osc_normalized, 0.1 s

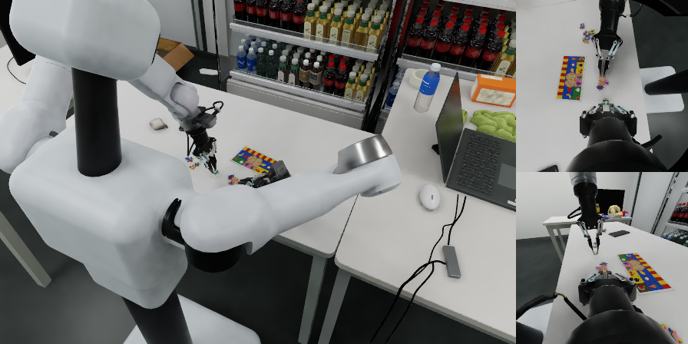R 471 5 9, 21 84 -49, 97 -24 0, 10. L 464 109 29, 5 -21 -98, -100 4 -6, 17. Camera -308 -466 978, 62 32 -71, 46 -89 0

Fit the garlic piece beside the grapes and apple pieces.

[0.000, 0.000, 0.000, 0.000, 0.000, 0.000, 0.78, -0.002, -0.042, -0.003, 0.001, 0.016, -0.028, 0.67]
